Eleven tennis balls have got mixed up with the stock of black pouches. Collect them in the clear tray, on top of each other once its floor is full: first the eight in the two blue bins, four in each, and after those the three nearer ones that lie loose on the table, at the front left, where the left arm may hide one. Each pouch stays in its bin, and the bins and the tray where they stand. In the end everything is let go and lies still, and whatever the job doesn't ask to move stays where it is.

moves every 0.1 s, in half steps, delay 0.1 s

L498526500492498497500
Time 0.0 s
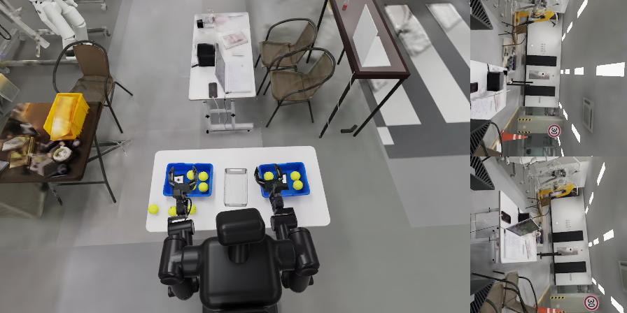C563 R540814405478503598597508521104e566803257 L428799396495486599600498505104e447804248

L496554499485494496500
L494596497463488488489e482496485
L496626497448482482489e479498491
L503624496440482480480
L503622496435480478485
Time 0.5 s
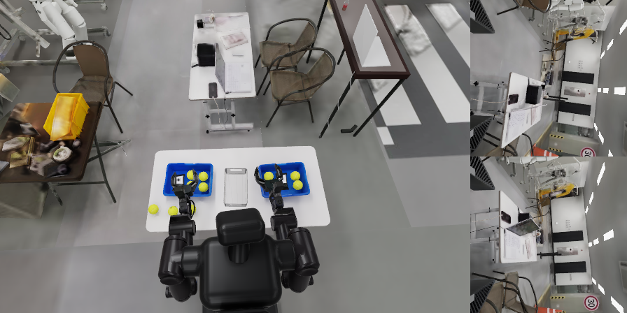C563 R540814405478503598597508521104e566803257 L426818395485511598598492516098e445803246

L496604501435478478491
L493600505435476478500e486512615
L491600509436476480500e476502638
L487610508434478480500
L484614510440478480500
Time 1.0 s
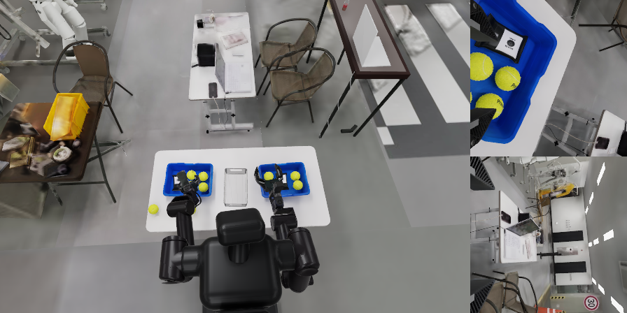C563 R540814405478503598597508521104e566803257 L425855392476575562589492544084e445805271

L488616512446480481500
L494594509462488486500
L501564508477492490500
L497530506490496496500e477484531
L498508502e479494507
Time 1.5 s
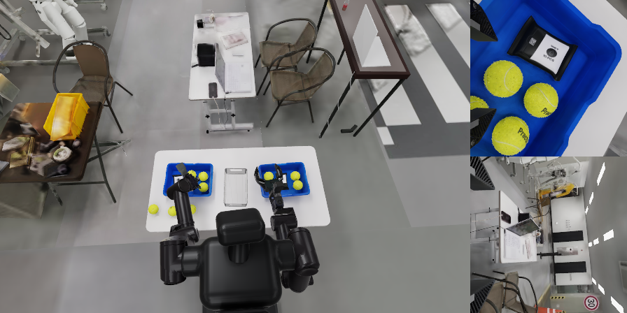C563 R540814405478503598597508521104e566803257 L424879394481594529582499557084e442798298

L492500499
hold
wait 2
L498518512
L497534522
L494558523
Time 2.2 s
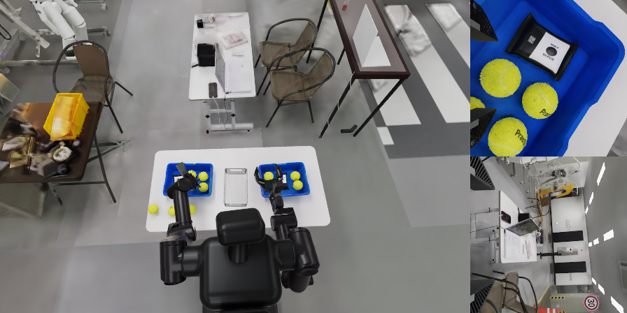C563 R540814405478503598597508521104e566803257 L423882395481594528582499557084e439797300

L492576523e473464553
L492568511e478464549
L487550504
L497520506500500500467
L502500502498500500467
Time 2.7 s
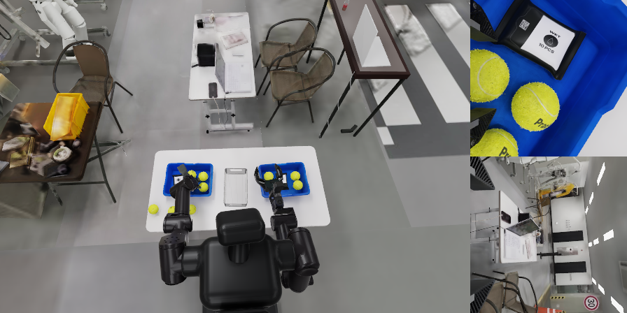C563 R540814405478503598597508521104e566803257 L421896399481594528582500557081e436790310

L504496503500500500474
L504498501500500500490
L504500501500500500489
L504500501500500498489
L504500501
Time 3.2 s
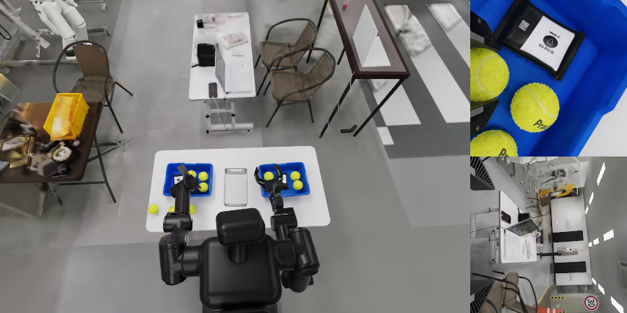C563 R540814405478503598597508521104e566803257 L421896399481594527582500557062e436789311

hold
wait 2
R508522501493502503500 L502480500
R515542504487504506500 L502462498
R529576507472512514492e521500509 L506434501503496496490
R537596510458518522492e525502518 L512416498505494493490
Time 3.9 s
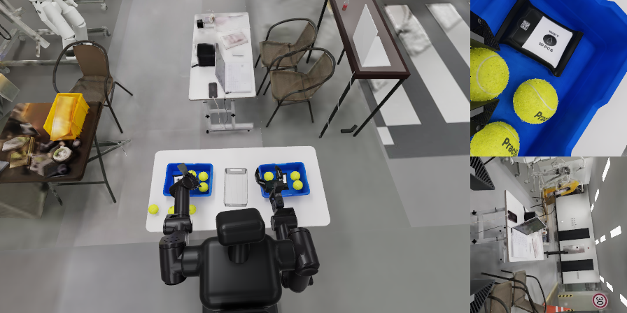C563 R542821405481510598597514517104e565804258 L422891399482595527582499558062e436792307

R533602509450516524481 L542406501511488483490e502530452
R535594512445520528485 L567408498512482474490e514528452
R538586514445524528488 L583428497513478472490
R536580516445524528494e501508581 L601444500513476468490
R538586518445524530500e512502601 L618464498514476464490e530522454
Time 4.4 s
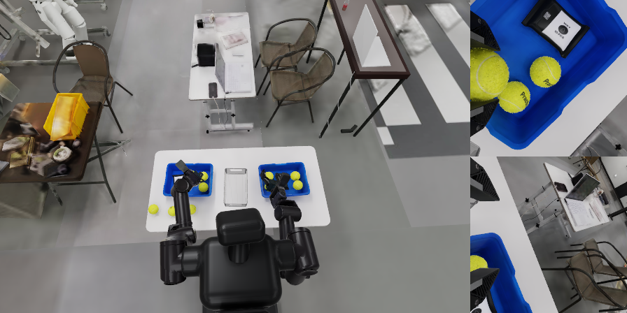C563 R550850406490554583591539486084e564805268 L438869399497594534570478568062e441799296

R545590521445520526500 L616476498513476468490
R539592524451520527500 L608492493508482475490
R532588529457520526500 L604494496507488479490
R518572525469514517500e526476589 L575496498504492486490
R506546525482508509500e535478562 L555498497501496492490
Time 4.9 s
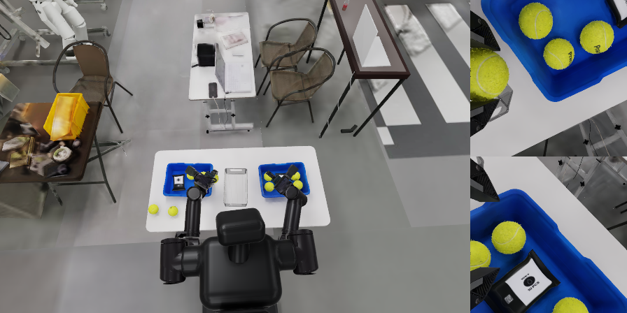C563 R559875408486583554575544451083e564803293 L465863400513589544548456576062e447803287

R508526511492502501500 L527500498
R501506504 L510500500
hold
hold
hold
